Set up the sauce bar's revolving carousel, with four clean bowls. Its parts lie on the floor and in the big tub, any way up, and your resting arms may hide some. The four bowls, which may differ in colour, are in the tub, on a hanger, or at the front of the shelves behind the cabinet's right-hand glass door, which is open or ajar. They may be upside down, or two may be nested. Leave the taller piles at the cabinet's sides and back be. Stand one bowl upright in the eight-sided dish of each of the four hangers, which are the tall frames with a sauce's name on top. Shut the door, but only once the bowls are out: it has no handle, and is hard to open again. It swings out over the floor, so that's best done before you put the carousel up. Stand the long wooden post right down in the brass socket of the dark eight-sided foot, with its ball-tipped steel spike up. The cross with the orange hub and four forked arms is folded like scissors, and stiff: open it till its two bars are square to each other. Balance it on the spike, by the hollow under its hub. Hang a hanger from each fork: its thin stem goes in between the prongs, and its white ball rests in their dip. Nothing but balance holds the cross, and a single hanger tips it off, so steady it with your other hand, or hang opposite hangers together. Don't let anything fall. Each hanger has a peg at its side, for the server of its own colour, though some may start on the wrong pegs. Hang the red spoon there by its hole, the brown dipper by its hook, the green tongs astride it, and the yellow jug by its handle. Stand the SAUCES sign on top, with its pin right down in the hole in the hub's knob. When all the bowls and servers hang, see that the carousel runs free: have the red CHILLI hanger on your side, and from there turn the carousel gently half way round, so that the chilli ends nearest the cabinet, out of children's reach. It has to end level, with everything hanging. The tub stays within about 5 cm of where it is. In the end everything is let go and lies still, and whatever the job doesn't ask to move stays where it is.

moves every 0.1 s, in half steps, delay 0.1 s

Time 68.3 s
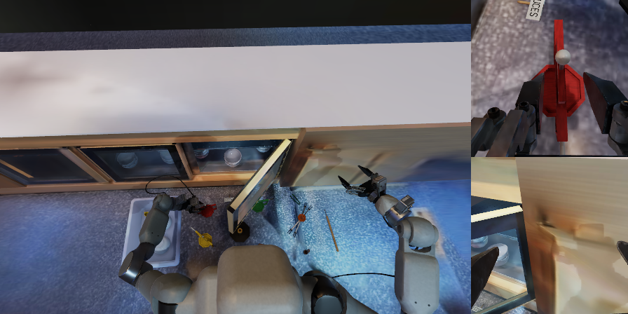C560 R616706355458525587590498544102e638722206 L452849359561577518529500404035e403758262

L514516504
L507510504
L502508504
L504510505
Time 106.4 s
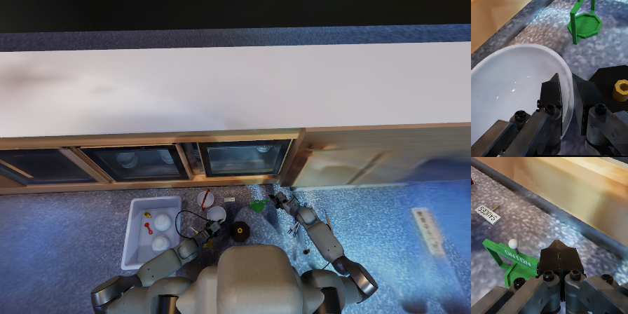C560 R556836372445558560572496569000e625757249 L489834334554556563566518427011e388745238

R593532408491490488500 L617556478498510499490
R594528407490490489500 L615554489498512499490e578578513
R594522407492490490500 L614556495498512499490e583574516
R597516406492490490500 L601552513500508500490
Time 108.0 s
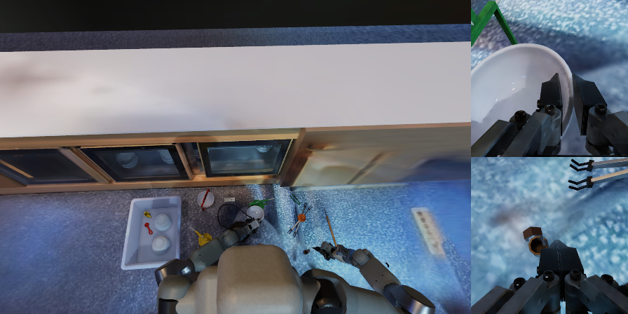C560 R618859298447580528546500589000e646722230 L544859342565557551551517416011e430776255

R516528465
R508512486
R501504494
hold
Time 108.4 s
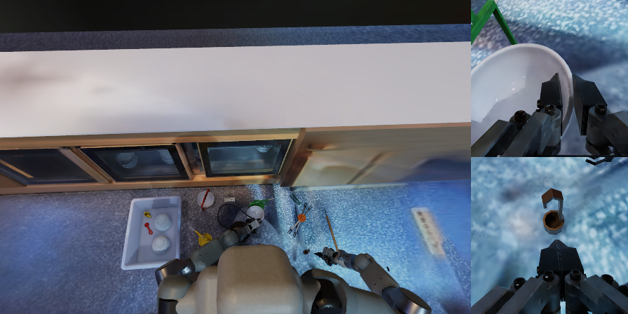C560 R620863292448581525545501589000e645725229 L544860342565557551551517416011e431776256

hold
L531506499505502503490
L560512500510504506490
L571512497510506506490
L529518529506502506490
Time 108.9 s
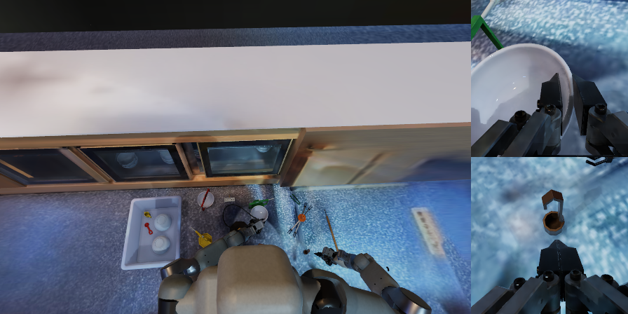C560 R620863292448581525545501589000e645725229 L552861342565556552549522416011e436777257

L494522561
L483514553
L484504546
L490504541
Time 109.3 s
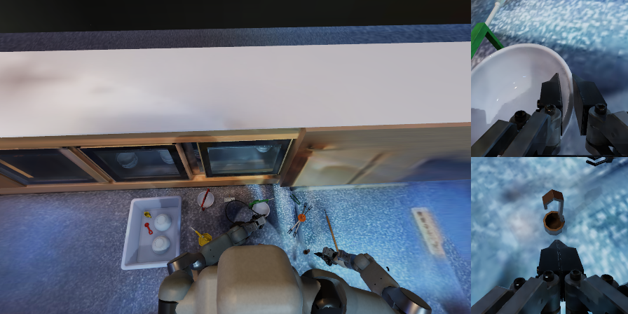C560 R620863292448581525545501589000e645725229 L554863350563556553548525416011e442777262

L487500546
L486502540
L490504529e502490529
L491504527e500490528
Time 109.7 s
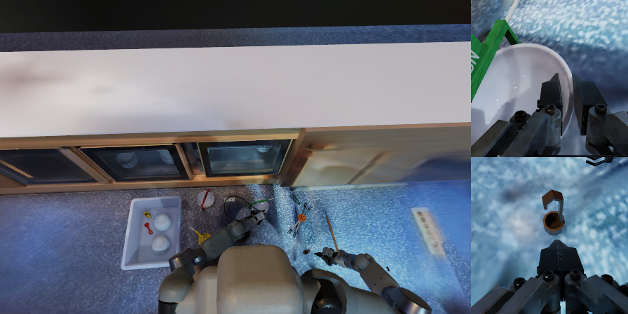C560 R620863292448581525545501589000e645725229 L552864357564556553548525416011e443776267

L492504521
L493506517
L498502511
L499506506
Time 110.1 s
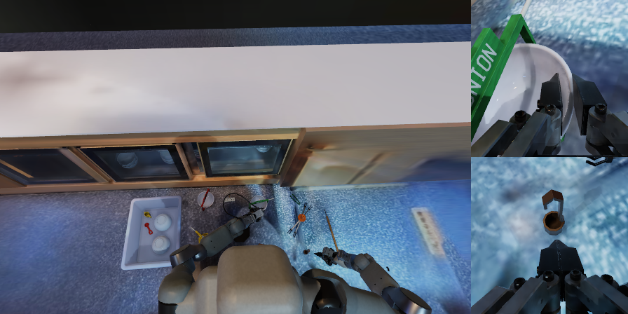C560 R620863292448581525545501589000e645725229 L551865361563556553548525416011e444775271

L499512502
L497516501
L499510502e502494513
L497506501e497494512
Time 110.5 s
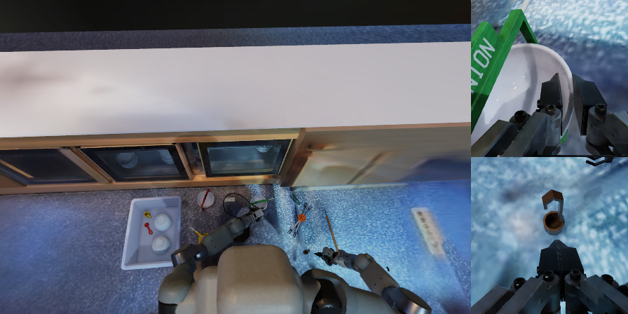C560 R620863292448581525545501589000e645725229 L551866362564556553549525416011e445775272

L497506498
L494506499
L494506499
L494506499
L494506499
L494506499
L494506499
L494506499
L494504499
L496504500
L496504500
L496504500
L496504500
R500500500500498500540 L496504500499500502514
R500500500500498500540 L496502500499500502514
